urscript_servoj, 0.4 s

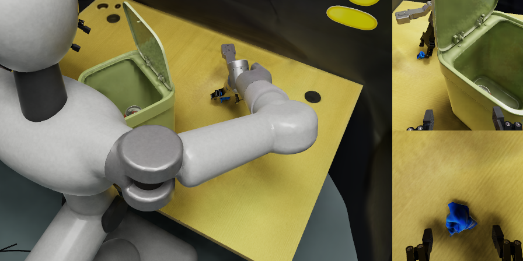R joints 80 33 -112 -71 92 31 -1, 561 -122 39, 38 31 -87, 63 -77 1, 70. L joints 55 74 -62 -119 -58 23 -67, 308 225 343, 26 -83 -50, -96 -29 0, 69. Camera -247 -454 1049, 51 28 -82, 49 -87 0
servoj([1.3909, 0.5801, -1.9503, -1.2476, 1.5977, 0.5483, -0.0191]) # right
rq_move(4) # right
servoj([0.9615, 1.2943, -1.0770, -2.0764, -1.0095, 0.3957, -1.1623]) # left
rq_move(7) # left

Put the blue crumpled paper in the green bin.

servoj([1.3734, 0.5534, -1.9545, -1.2086, 1.5910, 0.5377, -0.0066]) # right
rq_move(0) # right
rq_move(0) # left
